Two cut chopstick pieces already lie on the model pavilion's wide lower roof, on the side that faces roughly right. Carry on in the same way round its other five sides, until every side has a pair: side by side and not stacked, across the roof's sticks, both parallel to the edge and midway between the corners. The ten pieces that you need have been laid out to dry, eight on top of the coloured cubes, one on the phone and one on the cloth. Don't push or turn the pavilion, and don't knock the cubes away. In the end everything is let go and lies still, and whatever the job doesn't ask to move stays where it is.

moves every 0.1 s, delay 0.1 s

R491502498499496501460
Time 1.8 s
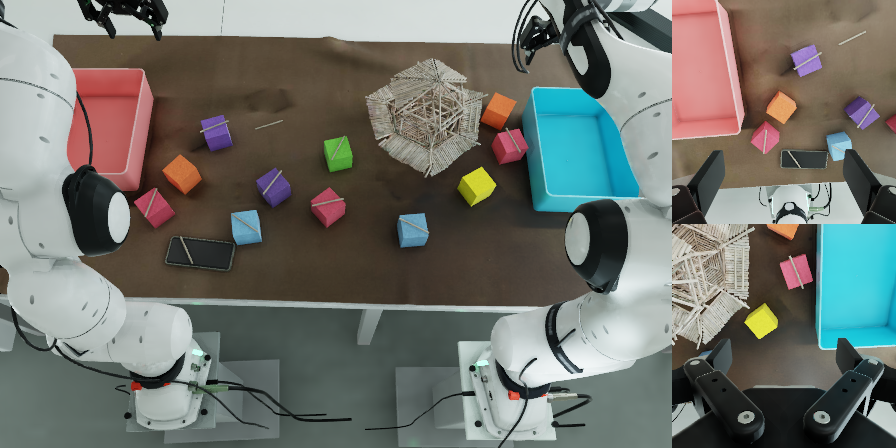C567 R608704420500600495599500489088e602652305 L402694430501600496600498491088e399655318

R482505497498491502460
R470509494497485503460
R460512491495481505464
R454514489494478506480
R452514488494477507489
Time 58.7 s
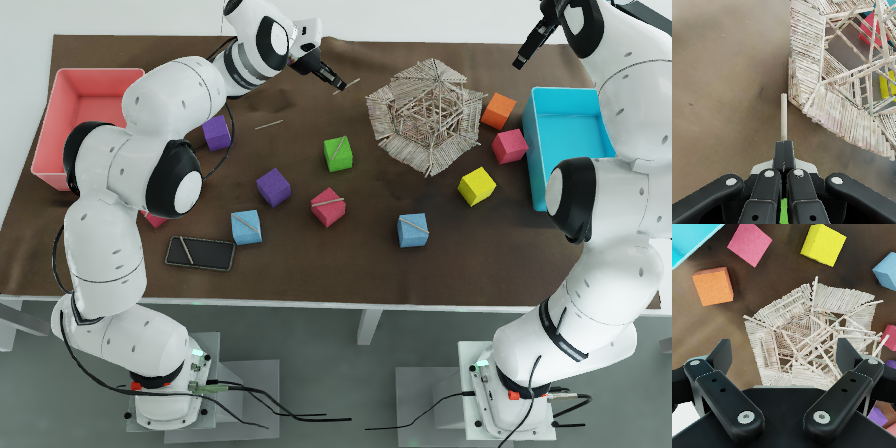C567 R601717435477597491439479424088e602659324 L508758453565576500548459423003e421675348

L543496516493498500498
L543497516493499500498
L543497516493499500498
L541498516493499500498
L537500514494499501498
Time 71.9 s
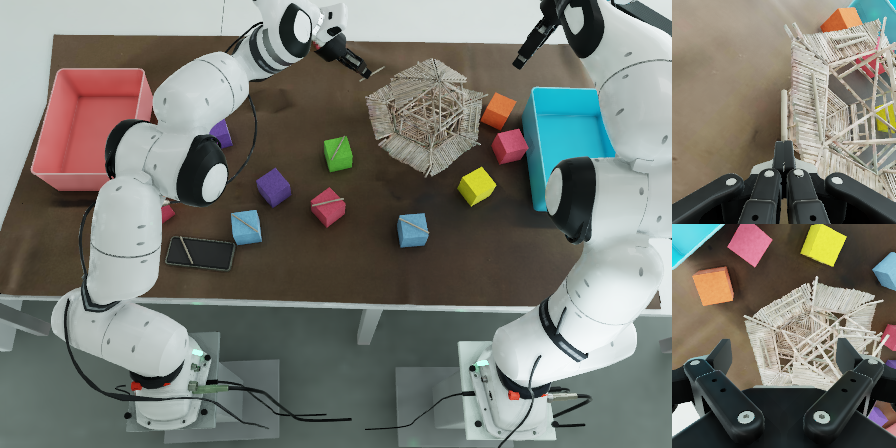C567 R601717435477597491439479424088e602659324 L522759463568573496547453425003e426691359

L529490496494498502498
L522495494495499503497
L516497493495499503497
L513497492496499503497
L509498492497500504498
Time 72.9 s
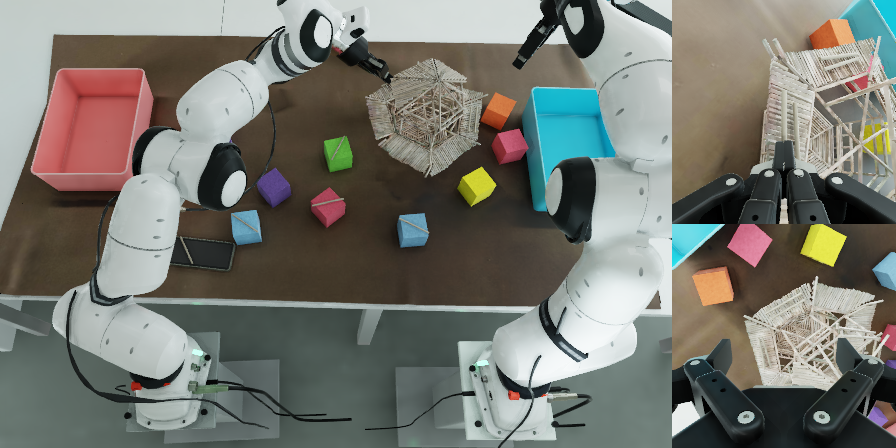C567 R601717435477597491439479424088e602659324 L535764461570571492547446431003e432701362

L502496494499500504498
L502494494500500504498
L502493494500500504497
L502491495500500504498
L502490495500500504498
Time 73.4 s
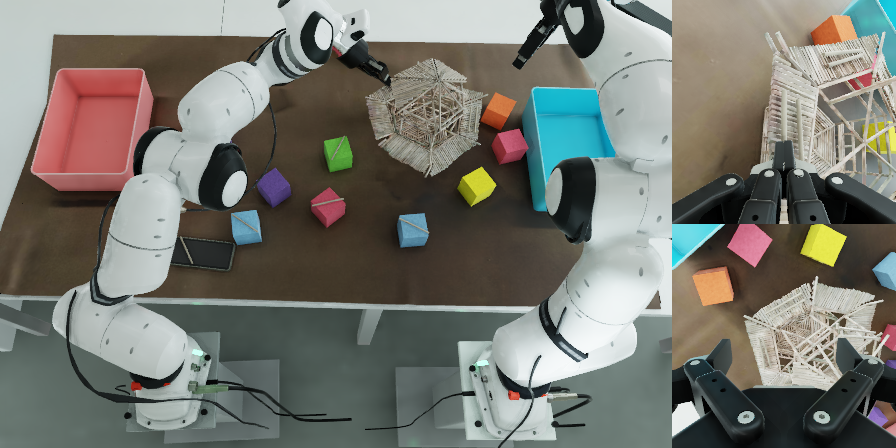C567 R601717435477597491439479424088e602659324 L535765461570571491547445431003e432702363

L502490495500500504498
L502490495500499504497
L501491495500499503498
L500493495
L497495496
L496497497
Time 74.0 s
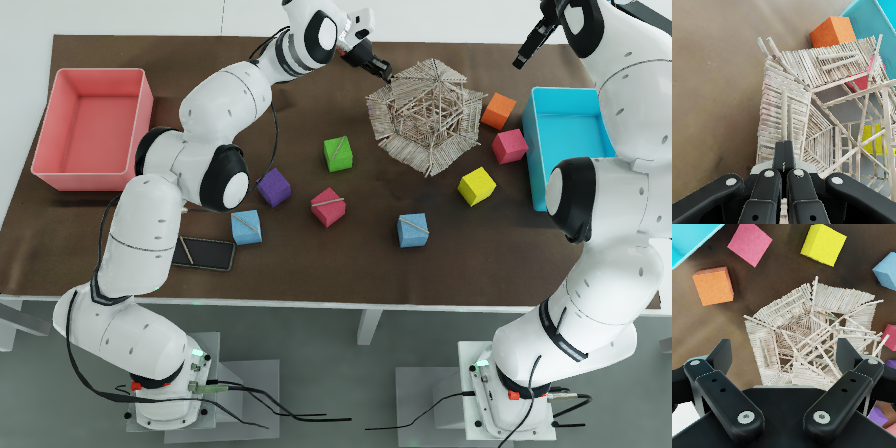C567 R601717435477597491439479424088e602659324 L537763460568572492549447431003e433701362

L495500497
L495502497
L496503497
L496502498
L498500499
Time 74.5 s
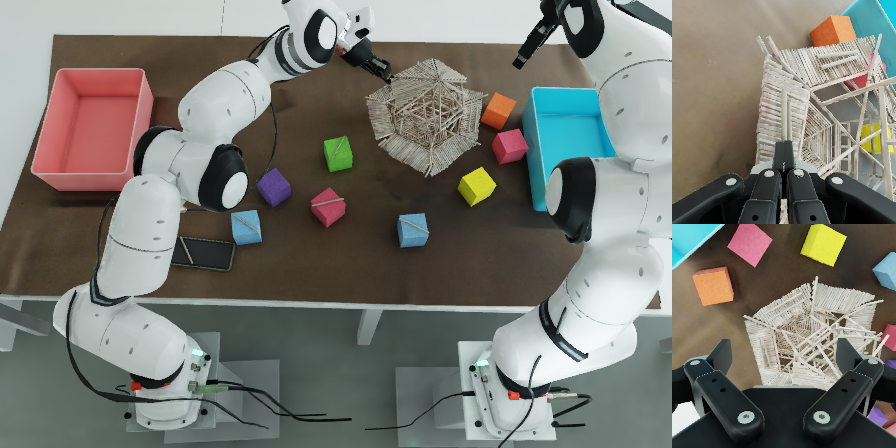C567 R601717435477597491439479424088e602659324 L536763460568573492550447431003e433700362

hold
hold
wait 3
L501503501
L501507501
L501507501500501500514
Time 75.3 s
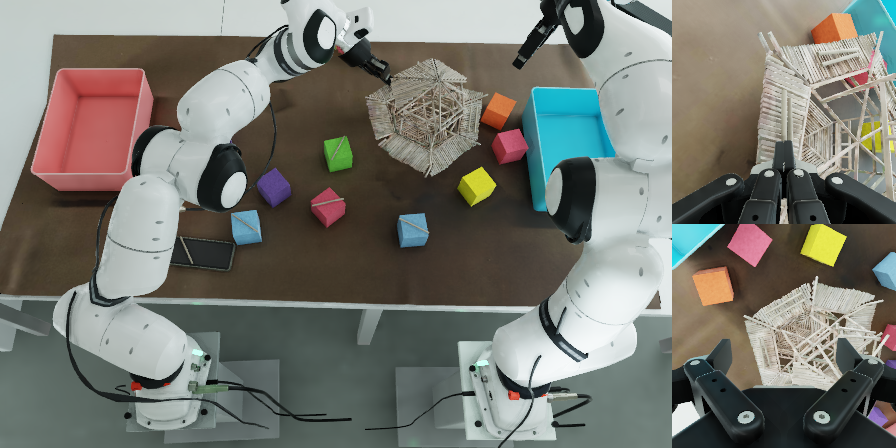C567 R601717435477597491439479424088e602659324 L535763459567574492550447431003e433699361

L502506502500501500508
L495499504501501500507
L489493506501500500495
L477485503500500503500
L468478498499499506500
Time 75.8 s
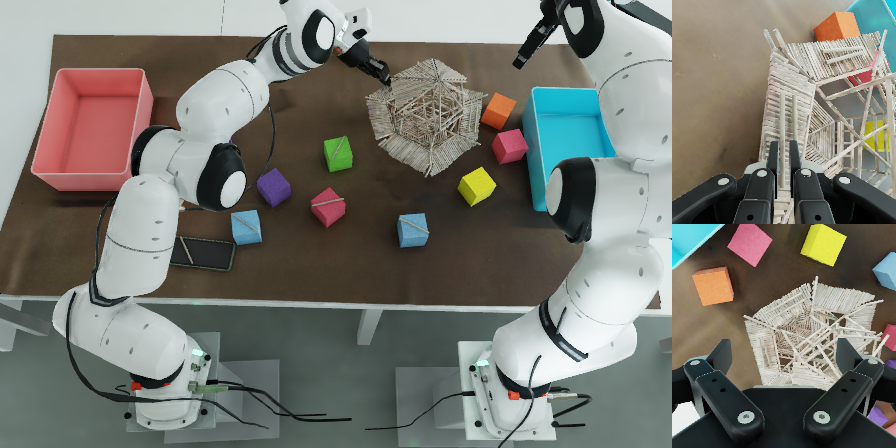C567 R601717435477597491439479424088e602659324 L533763461567574493551447432011e431697361

L463476486498498511526
L461477475496496515526
L463482465496494518524
L465487459495493520511
L468496454496492521500
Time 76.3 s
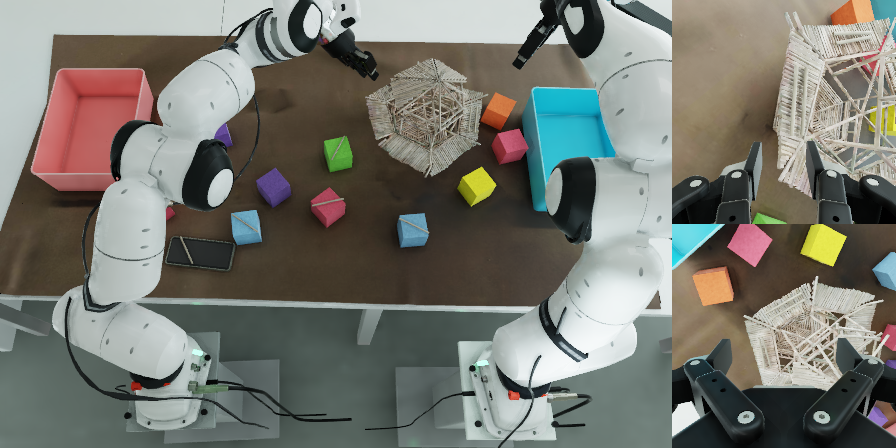C567 R601717435477597491439479424088e602659324 L520755456555583494562455436037e428686355

L471504452496491522500
L474513453497491522500
L476519454498491522500
L480524457499491521500
L483527460500491519500
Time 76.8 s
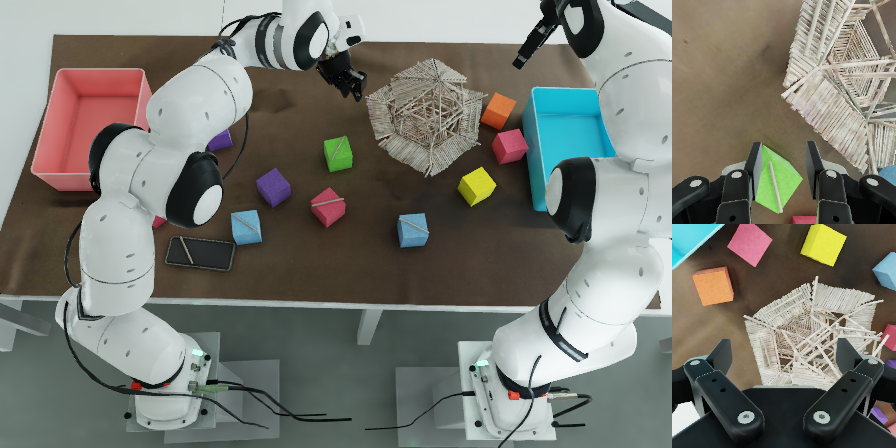C567 R601717435477597491439479424088e602659324 L509759440530595495579473444037e428674343

L485528464501491518500
L486529466502491518500
L488529470502492516500
L491527475503493514500
L495520483503495510500
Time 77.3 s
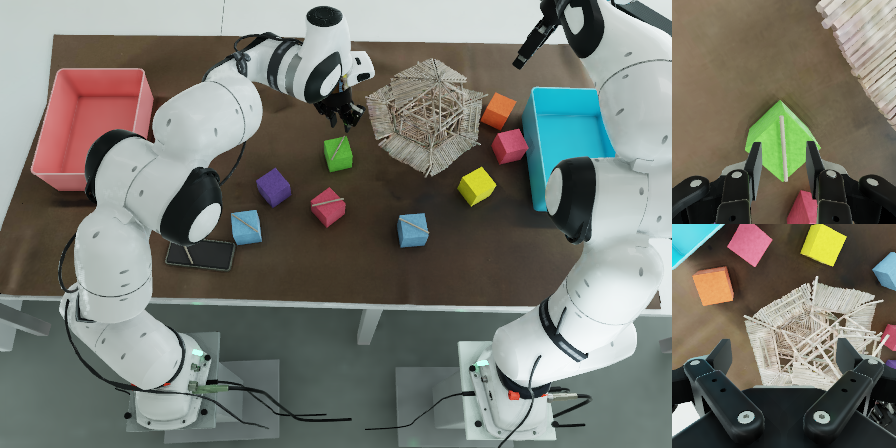C567 R601717435477597491439479424088e602659324 L502769428510599497587490452037e429670337

L497518489503496507500
L499515494503497505500
L500513497503497504500
L502512499503498503500
L504510501503499502500
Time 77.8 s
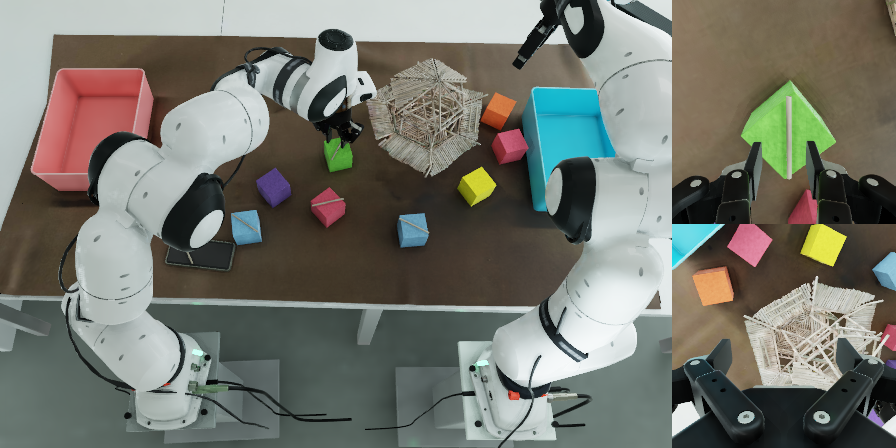C567 R601717435477597491439479424088e602659324 L500777423501600497590497456037e431670335

L505509503503499501500
L505507504503499501500
L506508505503499501500
L507509506
L507509506
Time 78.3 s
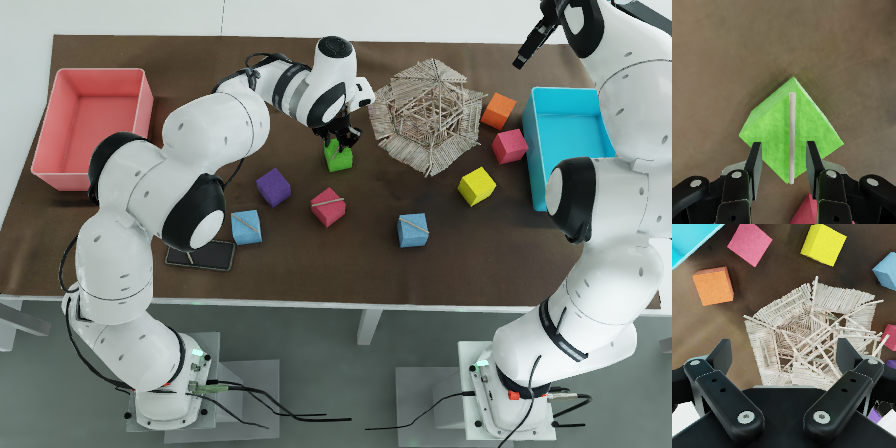C567 R601717435477597491439479424088e602659324 L499780422501600498590498457037e431670335

L508508506
L508506507
L509504507
L509504508
L509503508
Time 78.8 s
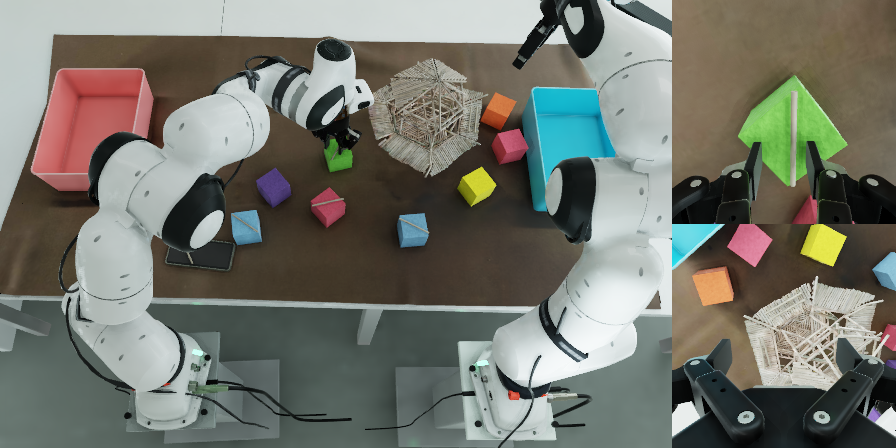C567 R601717435477597491439479424088e602659324 L499781421501600498590498457037e431670335

L508503507
L507502506
L505501506
L503501505
L501501503
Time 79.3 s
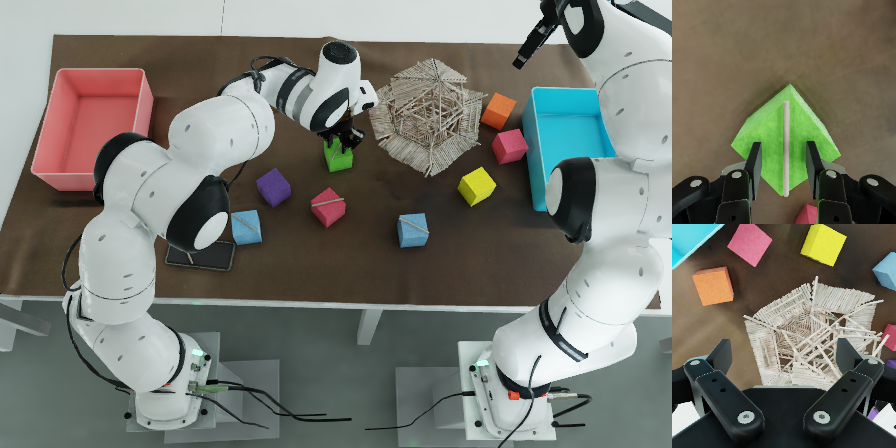C567 R601717435477597491439479424088e602659324 L501782423500600500590500457037e432671335

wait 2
L498500499
L498500498
L498500498
L498500498
L498500498
L498500498
L498500498
L498500499
L498503499
L499505499
L499505499499501500464
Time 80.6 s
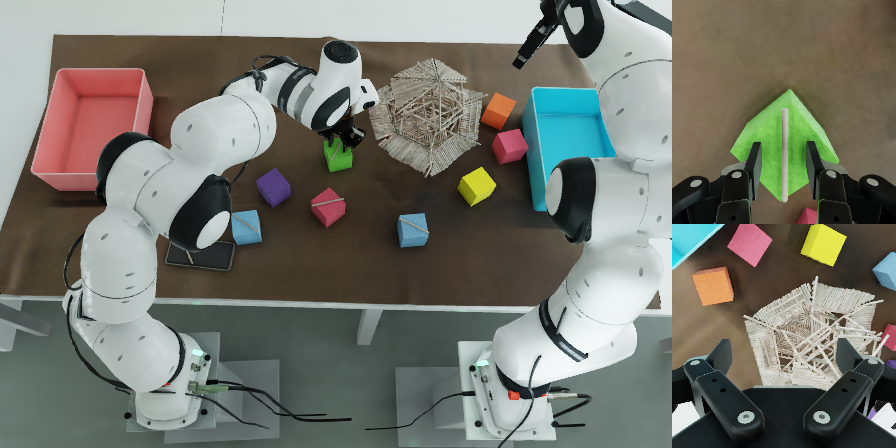C567 R601717435477597491439479424088e602659324 L501782423500600500590500457037e433671336

L499505499499501500464
L499504499499500500466
L499505498499501500483
L500497498
L501488498499500499500
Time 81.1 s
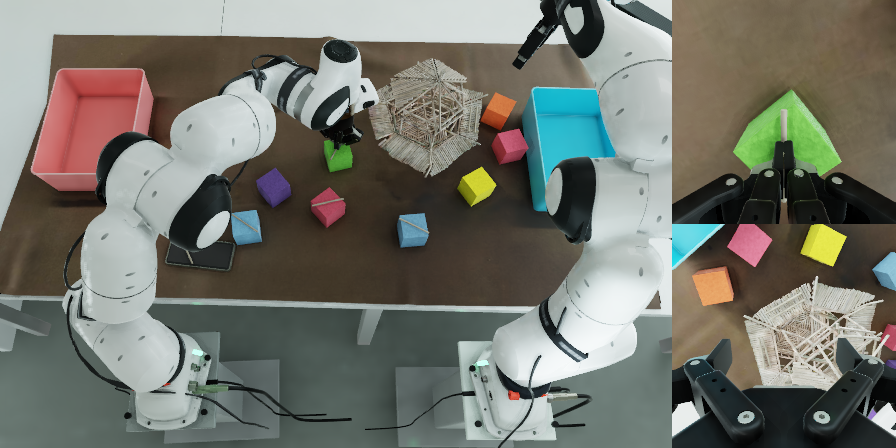C567 R601717435477597491439479424088e602659324 L501782424500600500590500457003e433671336

L505476500500496496500
L509463503501493493497
L515454506501487487497
L520449506501483483497
L522451507501481480497
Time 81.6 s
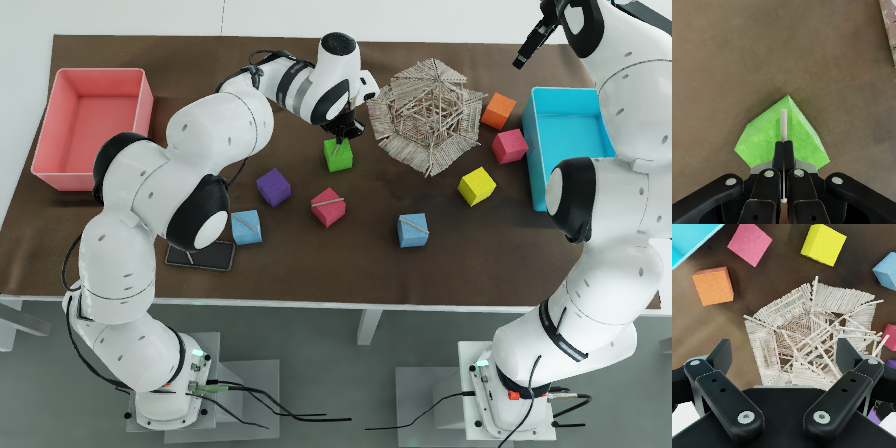C567 R601717435477597491439479424088e602659324 L503777425505600501593496464003e432671335

L524455508501481479497
L525462508500481479497
L525467507499481479497
L524471507499482480497
L523474507499484481497
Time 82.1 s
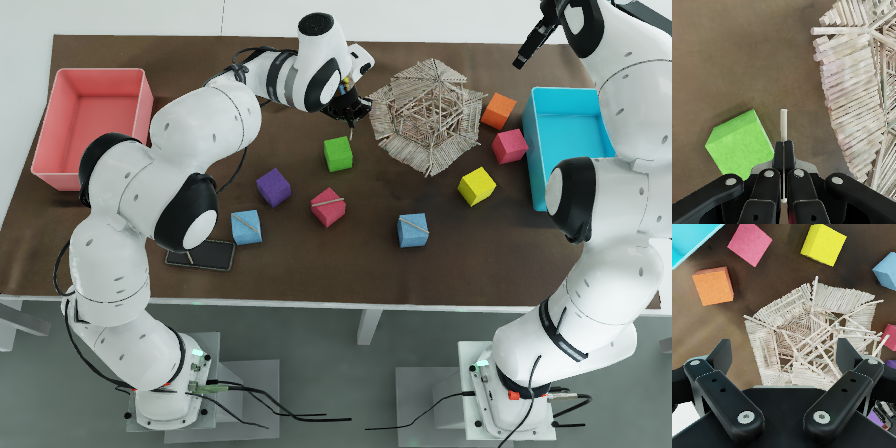C567 R601717435477597491439479424088e602659324 L512764430528596504595473488003e428668334

L522476507499485482497
L522479507498486483497
L521482507498487484497
L522486508498487485497
L522492509498489487497
